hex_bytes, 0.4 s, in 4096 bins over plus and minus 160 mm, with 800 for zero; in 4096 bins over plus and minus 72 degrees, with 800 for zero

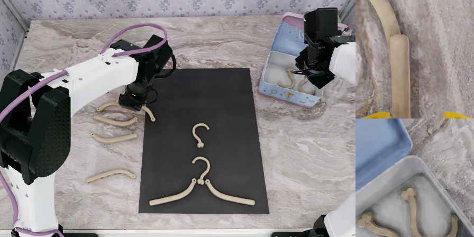R 366 601 441, 42 81 42, 56 14 -82, 21. L -147 653 392, -30 92 25, 25 -17 95, 31. Camera 704, -2 90 44, 100 2 0

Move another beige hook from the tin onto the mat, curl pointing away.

83A78688B7E37F9823C6B7FC7FC80C800800800A93
